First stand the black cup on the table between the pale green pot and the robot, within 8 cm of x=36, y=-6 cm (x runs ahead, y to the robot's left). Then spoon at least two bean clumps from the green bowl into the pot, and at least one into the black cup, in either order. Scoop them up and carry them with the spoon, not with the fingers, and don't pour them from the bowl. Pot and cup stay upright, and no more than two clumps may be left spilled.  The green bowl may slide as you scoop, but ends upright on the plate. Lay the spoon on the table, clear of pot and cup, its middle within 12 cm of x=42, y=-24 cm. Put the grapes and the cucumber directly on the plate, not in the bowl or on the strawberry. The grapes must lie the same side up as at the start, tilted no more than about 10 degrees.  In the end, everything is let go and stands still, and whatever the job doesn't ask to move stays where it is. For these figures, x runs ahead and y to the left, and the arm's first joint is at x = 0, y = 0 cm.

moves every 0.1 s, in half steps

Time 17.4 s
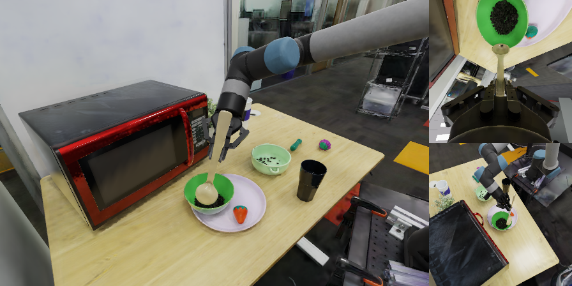C533 R500582361470562427595519477019

R514552579424506520490
R510562557450506515490
R507568537469504510490
R505566530485502505490
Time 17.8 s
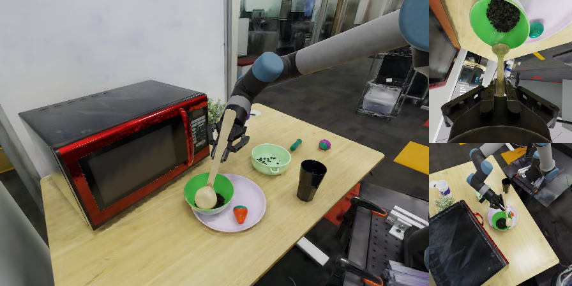C533 R501589368465540415594519471019

R505562528494502503490
R503552518506500499490
R504542509514500498490
R500528490525500493490
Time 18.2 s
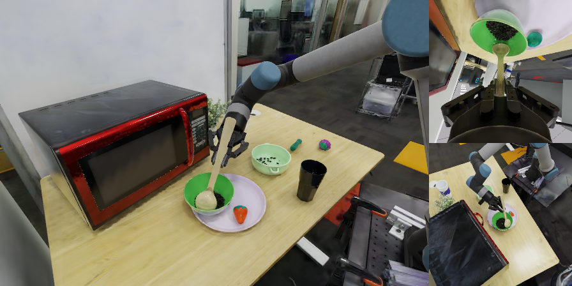C533 R501596370465540415594520471019

R495516474535500492490
R493506459543500490490
R491500451549500489490
R490498445551502489490
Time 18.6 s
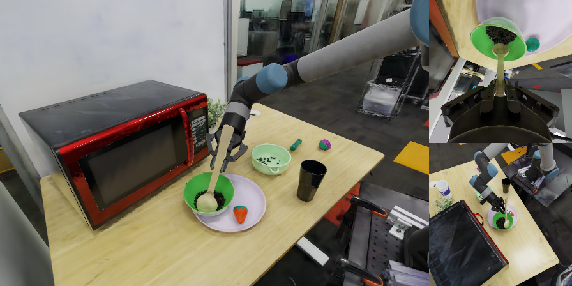C533 R500597366467555423595520474019

R490500443553502489490
R488502443553502489490
R488506443555502488490
R488508443555500488490
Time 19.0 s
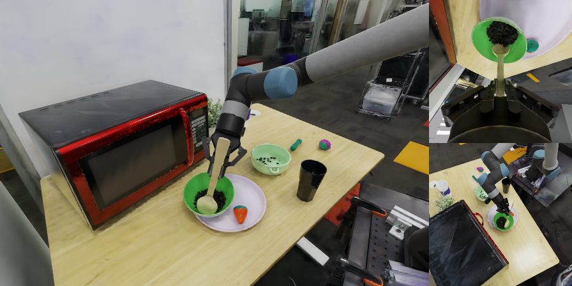C533 R499598360471572437596520478019

R488512445555500488490
R491516451553500489490
R492518457551500489490
R495520472551502489490
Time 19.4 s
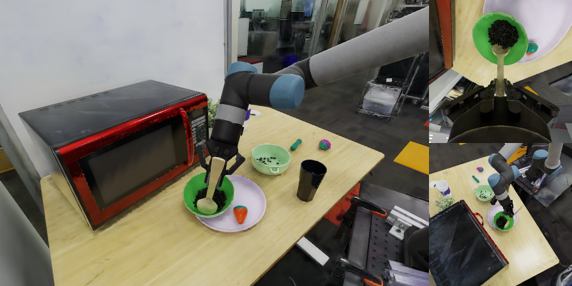C533 R497600353475585455597520483019

R499524486551502489490
R500500500500500500490
R500500500500500500490
R500492500492500501490
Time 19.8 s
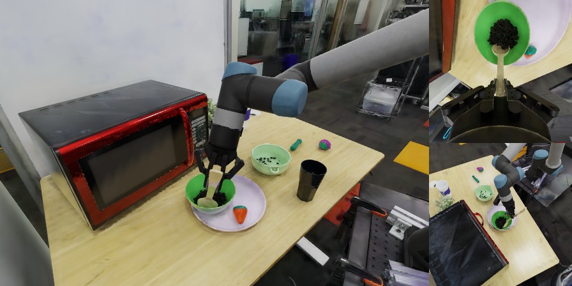C533 R497601352477590463597519485019

R500494500
hold
hold
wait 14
R500504500506500499490
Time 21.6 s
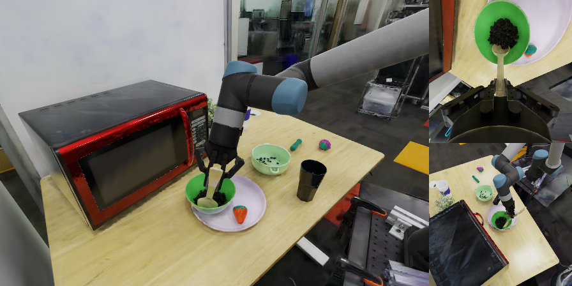C533 R497600352476589462597519485019

R502506500512500498490
R502510502518500497490
R504512499522500496490
R504520499529500493490
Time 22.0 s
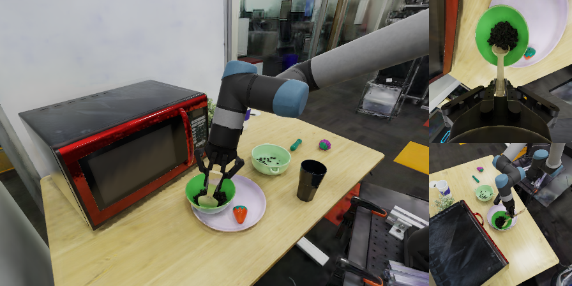C533 R497601353477592468597519486019

R504526499537500491490
R502532498545500490490
R501536494549500489490
R501538492551500489490
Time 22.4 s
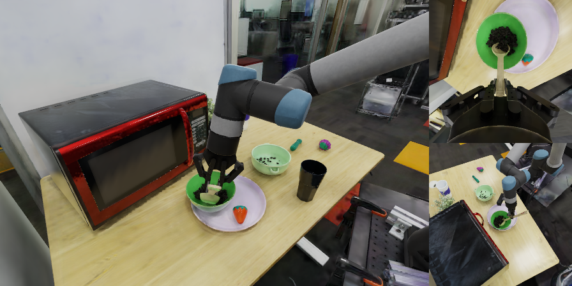C533 R497604353481597485598518489019

R500538488550500487490
R499540486550500487490
R499542484552500487490
R499542482552500487490
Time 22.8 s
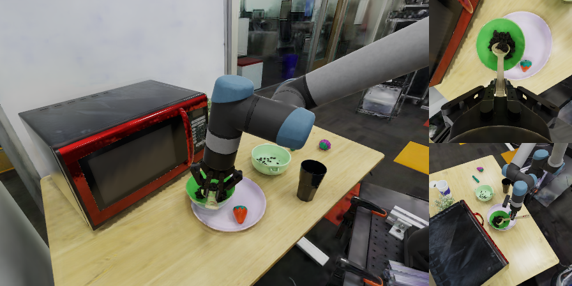C533 R497608352486599506599515492019

R498542480552500487490
R498534478556500486490
R497528474560500483490
R486498470552508483490
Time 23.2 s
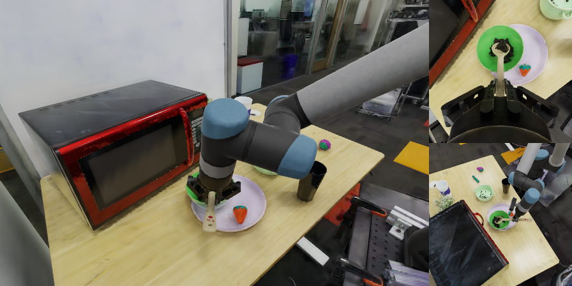C533 R496611350491595529599511495019

R473470464544516482490
R463446462533524482490
R454432459527530481490
R457434463522530484490
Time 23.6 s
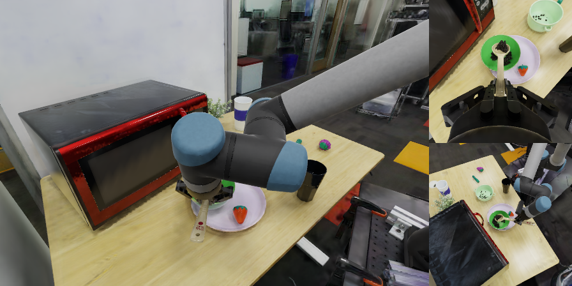C533 R492605346502590544599505487019

R460438469518528485490
R473458476512520490490
R483476485509512492490
R492490489505506495490
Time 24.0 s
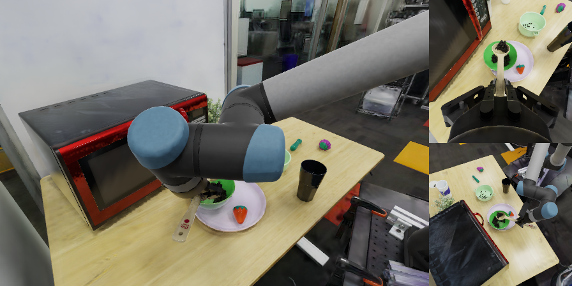C533 R489598343510587549597502477019

R495500493
R497506494
R499508496
R500508498
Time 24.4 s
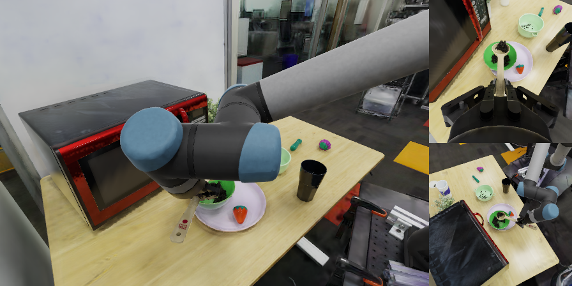C533 R488598343511586549597501477019

R500506498
R500504500
hold
hold
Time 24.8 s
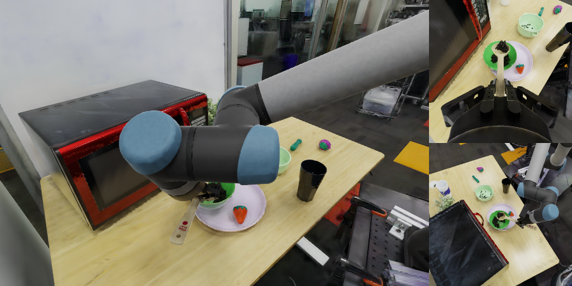C533 R488599342512586550597500477019

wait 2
R519498515
R536498530
R564498553498504500490
R586496572
R603496587498506502490
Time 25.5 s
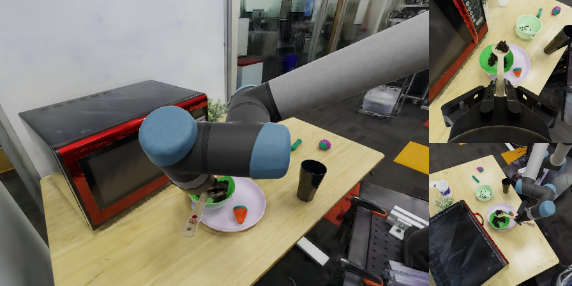C533 R494599348512586549597500476019

R613498596498506502490
R617498599498508502490
R620500600498508502490
R622502602498508502490
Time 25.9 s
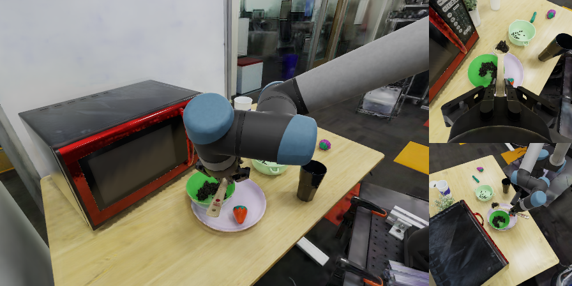C533 R508600360513587548596500473019

R622506602498508502490
R622508602496508503490
R620512602496510503490
R620516600496510503490
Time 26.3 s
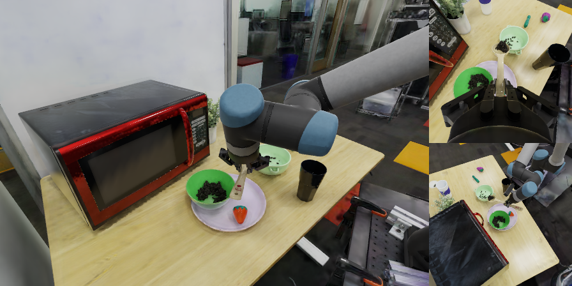C533 R522601372514587547595501470019

R620520600498510502490
R615526597498508502490
R613530596498508502490
R589514579483506507490
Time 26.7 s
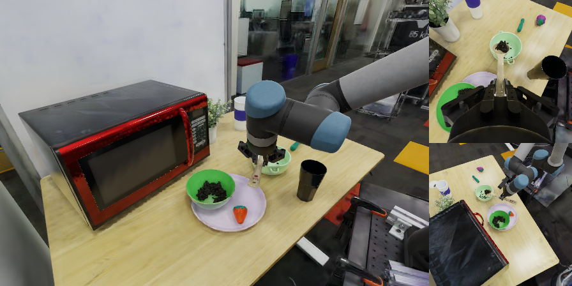C533 R536604384515588545594501467019

R568496563466504514490
R546484551451502519490
R532478543441502523490
R524470542438500525490
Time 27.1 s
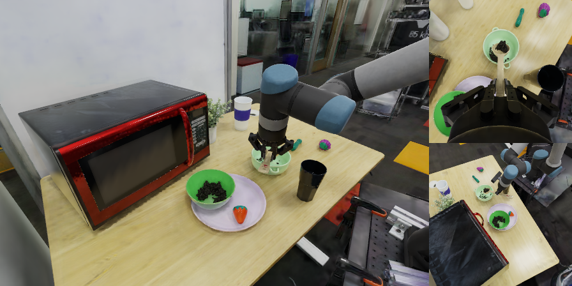C533 R543604391510595528594501466019

R520464545436500526490
R519458549434500526490
R520454553434502526490
R521454559434502526490
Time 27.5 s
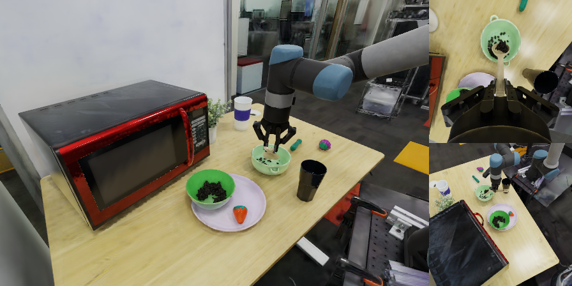C533 R545600396500600501594500465019

R523458563434502526490
R523462563436502526490
R523464563438502525490
R523468563439502523490
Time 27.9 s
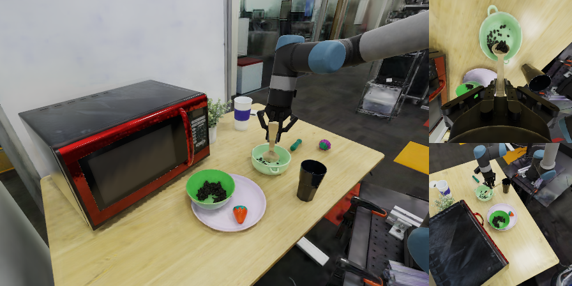C533 R548596404490596473594500465019

R523470563443502522490
R523474563443502522490
R524476565445502522490
R524480567445502522490
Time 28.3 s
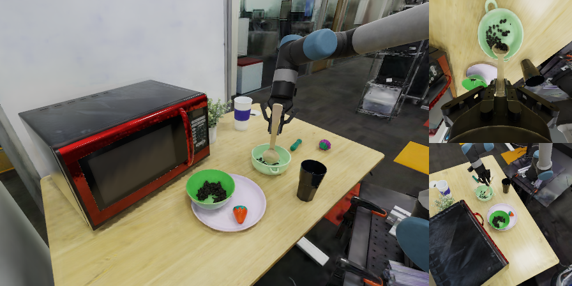C533 R550593411481585451594500465019

R525484569445502520490
R525488571445500520490
R527490570445500520490
R524494567451500519490
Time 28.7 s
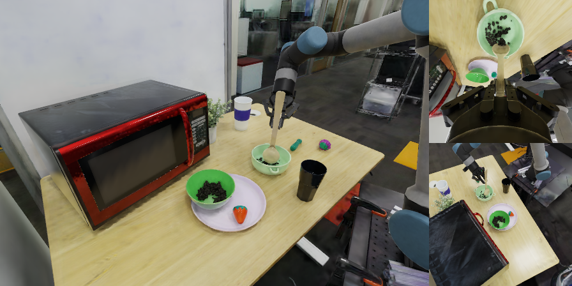C533 R553591419475570433594500465019

R523496561455502518490
R516498544468502512490
R512498530479502508490
R507498517487502504490
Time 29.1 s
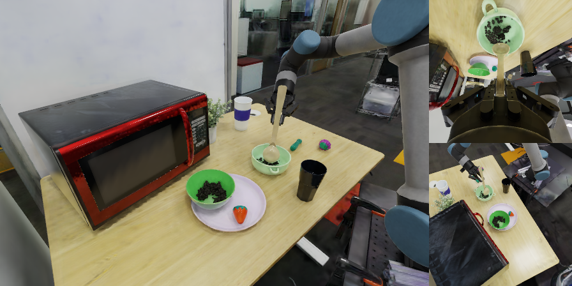C533 R555591425471558424593500464019

R504498509494500503490
R503500506
hold
hold
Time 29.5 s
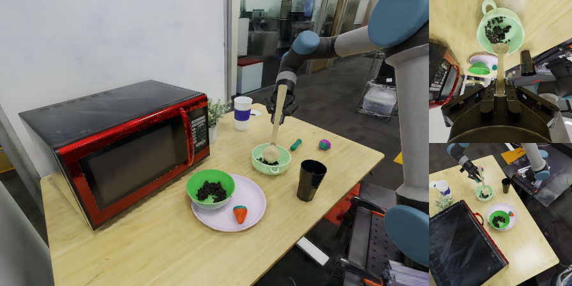C533 R556591426470556423593500465019

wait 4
R497472492504500497490
R496446489508502497490
R485414470515500495490
R473390452521500494490
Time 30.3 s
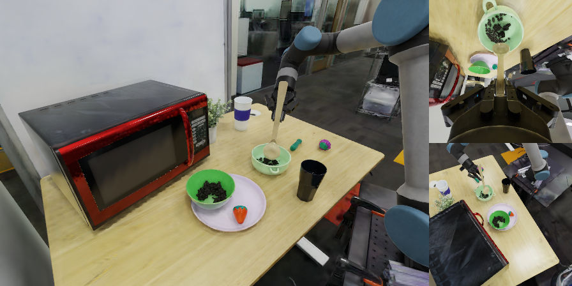C533 R555586425471558424593500464019

R443398407539496493490
R415414367555492492490
R385442334562490493490
R365464313564490493490
